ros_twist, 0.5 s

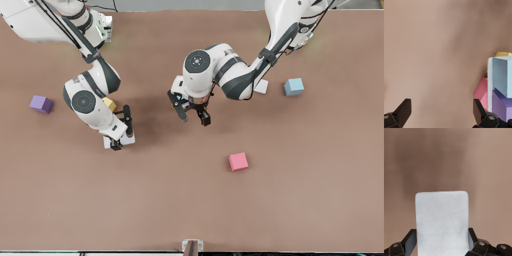R 556 -306 70, 0 -1 -100, 98 21 0, 73. L 480 35 149, 2 2 -100, -89 -45 -2, 86. Camera 856 27 1053, -33 -2 -94, 0 100 -2

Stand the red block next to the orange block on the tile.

right_twist: {linear: {x: -0.059, y: 0.097, z: 0.052}, angular: {x: 0.00, y: 0.00, z: -0.70}}
right_gripper: {position: 0.033}
left_twist: {linear: {x: 0.105, y: 0.098, z: -0.033}, angular: {x: 0.00, y: 0.01, z: -0.13}}
left_gripper: {position: 0.086}
